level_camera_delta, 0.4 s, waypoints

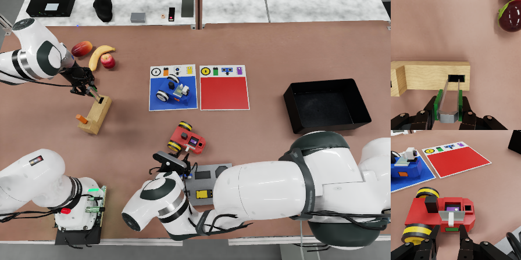R -64 819 201, 36 63 69, 90 -2 -44, 30. L -496 793 500, 9 100 -4, 25 2 97, 37. Camera 936, -2 93 36, 100 2 0

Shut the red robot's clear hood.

R512515521501500500499 L499517505501500500499
